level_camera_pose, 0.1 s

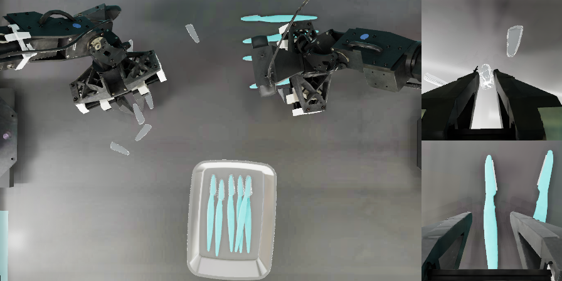R 111 837 126, -35 93 -6, -16 0 99, 31. L -157 832 75, 15 92 -37, 93 1 38, 12. Camera 870, -2 100 1, 100 2 0
R528709282465593494484500599031 L461708269515592463593501538012

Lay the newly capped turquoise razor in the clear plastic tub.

R529713281466594494485501599032 L465708268521592466586500552000
